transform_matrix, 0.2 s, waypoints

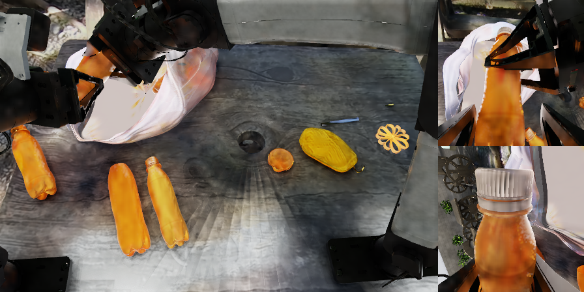R 300 149 188, 27 75 -60, -21 -56 -80, 44. L 236 171 208, 75 -41 -53, -34 -91 23, 66. Camera -83 -1 550, 51 -7 -86, -7 -100 3
right matrix: 0.940 -0.212 0.269 0.300 -0.342 -0.564 0.752 0.149 -0.008 -0.798 -0.602 0.188; gripper: 0.044
left matrix: 0.575 -0.339 0.745 0.236 -0.009 -0.913 -0.408 0.171 0.818 0.228 -0.527 0.208; gripper: 0.066

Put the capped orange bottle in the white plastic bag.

right matrix: 0.940 -0.210 0.269 0.300 -0.341 -0.564 0.752 0.149 -0.007 -0.799 -0.601 0.188; gripper: 0.033
left matrix: 0.597 -0.349 0.723 0.235 -0.034 -0.911 -0.411 0.172 0.802 0.221 -0.555 0.191; gripper: 0.057
